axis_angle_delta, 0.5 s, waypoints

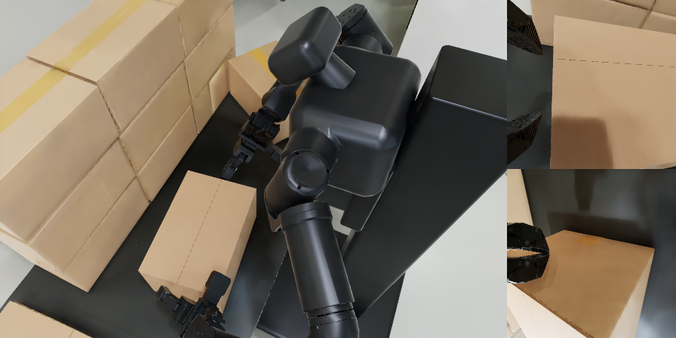R 313 13 150, 36 56 -75, -36 82 44, 0. L 250 414 146, 65 -28 -71, -76 -11 -64, 80. Camera -87 583 1229, 25 -50 -83, -90 -43 -1

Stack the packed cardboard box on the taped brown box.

right position: -0.6 2.0 -0.9; rotation: 0.06 0.91 0.40 0.3
left position: 0.4 -1.7 -0.8; rotation: -0.17 -0.65 -0.74 0.2; gripper: 8.1
